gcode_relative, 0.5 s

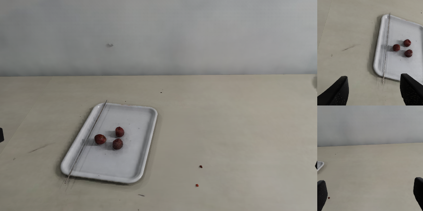R 181 -286 204, 98 10 -19, 9 -99 -7, 100. L 246 259 200, 73 -15 -67, 4 -97 25, 60. Camera 1 -18 459, 77 -1 -63, -2 -100 -1

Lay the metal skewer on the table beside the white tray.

T2 G91 G1 X34.1 Y-50.6 Z-106.1 A9.6 B32.9 C-8.9 S29.0
